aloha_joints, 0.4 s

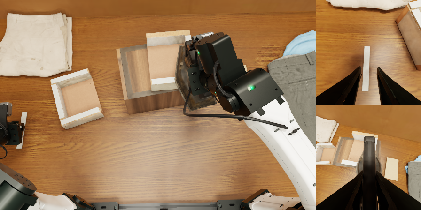R joints 29 85 89 -56 9 11, 347 -85 294, 61 16 -78, 26 -97 1, 26. L joints 53 99 55 -24 26 47, 277 494 54, 55 -1 -84, 1 -100 2, 36. Camera 27 23 907, 35 0 -94, -2 -100 -1
[0.923, 1.735, 0.952, -0.412, 0.450, 0.816, 0.39, 0.509, 1.491, 1.560, -0.984, 0.161, 0.192, 0.28]

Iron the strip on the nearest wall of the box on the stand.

[0.923, 1.735, 0.952, -0.412, 0.450, 0.816, 0.38, 0.417, 1.446, 1.522, -0.998, 0.097, 0.083, 0.00]
